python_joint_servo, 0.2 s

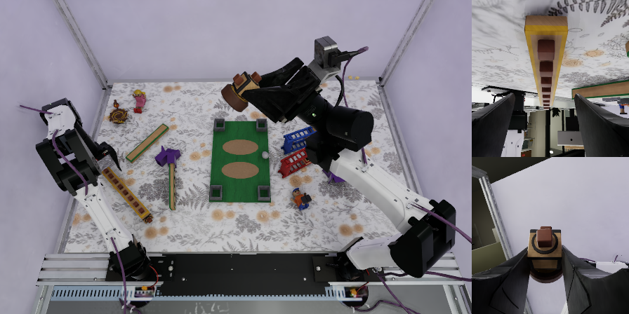R joints 36 78 71 65 -35 64, 198 -6 557, 2 73 68, 93 23 -27, 31. L joints 30 134 111 -92 6 -13, 287 445 58, -30 -29 -91, 71 -70 0, 69. Camera -169 11 944, 51 1 -86, 1 -100 -1
right.servo_j([0.621, 1.360, 1.233, 1.128, -0.613, 1.115])
right.gripper.move(0.031)
left.servo_j([0.528, 2.330, 1.939, -1.612, 0.106, -0.231])
left.gripper.move(0.069)

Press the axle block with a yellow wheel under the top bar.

right.gripper.move(0.000)
left.servo_j([0.517, 2.320, 1.830, -1.491, 0.106, -0.232])
left.gripper.move(0.068)
